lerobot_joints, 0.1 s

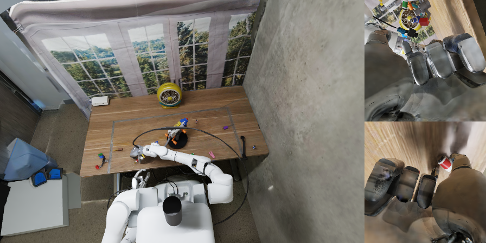R joints -17 0 -75 -77 -55 -1 39, 398 289 16, -5 -1 -100, -65 -76 4, 30, tips -37 -146 238, -36 -184 238, -11 -149 138, 8 -150 135, 27 -154 126. L joints 118 19 8 -110 9 -44 39, 250 187 157, 71 -70 5, 69 67 -27, 25, tips -53 149 232, -51 182 232, -27 152 133, -6 155 129, 17 164 122. Camera -182 -35 1406, 55 -3 -84, -7 -100 -1
{"right_j1.pos": -16.6, "right_j2.pos": -0.4, "right_j3.pos": -74.6, "right_j4.pos": -77.4, "right_j5.pos": -54.8, "right_j6.pos": -0.9, "right_j7.pos": 38.6, "right_grip.pos": 31, "right_thumb_x.pos": -37.3, "right_thumb_y.pos": -145.6, "right_thumb_z.pos": 238.0, "right_index_x.pos": -35.6, "right_index_y.pos": -184.4, "right_index_z.pos": 238.5, "right_middle_x.pos": -11.1, "right_middle_y.pos": -148.7, "right_middle_z.pos": 138.0, "right_ring_x.pos": 8.4, "right_ring_y.pos": -149.7, "right_ring_z.pos": 135.2, "right_little_x.pos": 27.5, "right_little_y.pos": -154.4, "right_little_z.pos": 126.1, "left_j1.pos": 118.3, "left_j2.pos": 19.4, "left_j3.pos": 8.5, "left_j4.pos": -109.7, "left_j5.pos": 9.4, "left_j6.pos": -44.3, "left_j7.pos": 39.4, "left_grip.pos": 27, "left_thumb_x.pos": -52.8, "left_thumb_y.pos": 149.5, "left_thumb_z.pos": 232.2, "left_index_x.pos": -51.0, "left_index_y.pos": 182.3, "left_index_z.pos": 232.0, "left_middle_x.pos": -26.5, "left_middle_y.pos": 151.8, "left_middle_z.pos": 133.2, "left_ring_x.pos": -5.7, "left_ring_y.pos": 155.1, "left_ring_z.pos": 129.0, "left_little_x.pos": 16.7, "left_little_y.pos": 163.7, "left_little_z.pos": 121.9}

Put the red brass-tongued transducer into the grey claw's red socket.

{"right_j1.pos": -16.8, "right_j2.pos": 0.1, "right_j3.pos": -75.0, "right_j4.pos": -76.2, "right_j5.pos": -55.0, "right_j6.pos": -0.8, "right_j7.pos": 37.7, "right_grip.pos": 24, "right_thumb_x.pos": -35.6, "right_thumb_y.pos": -149.0, "right_thumb_z.pos": 237.0, "right_index_x.pos": -34.8, "right_index_y.pos": -181.8, "right_index_z.pos": 237.8, "right_middle_x.pos": -11.1, "right_middle_y.pos": -148.7, "right_middle_z.pos": 138.0, "right_ring_x.pos": 8.4, "right_ring_y.pos": -149.7, "right_ring_z.pos": 135.3, "right_little_x.pos": 27.5, "right_little_y.pos": -154.4, "right_little_z.pos": 126.1, "left_j1.pos": 118.3, "left_j2.pos": 19.4, "left_j3.pos": 8.5, "left_j4.pos": -109.7, "left_j5.pos": 9.4, "left_j6.pos": -44.3, "left_j7.pos": 39.4, "left_grip.pos": 30, "left_thumb_x.pos": -52.4, "left_thumb_y.pos": 150.3, "left_thumb_z.pos": 232.0, "left_index_x.pos": -50.8, "left_index_y.pos": 181.7, "left_index_z.pos": 231.8, "left_middle_x.pos": -26.5, "left_middle_y.pos": 151.8, "left_middle_z.pos": 133.2, "left_ring_x.pos": -5.7, "left_ring_y.pos": 155.2, "left_ring_z.pos": 129.0, "left_little_x.pos": 16.7, "left_little_y.pos": 163.7, "left_little_z.pos": 121.9}
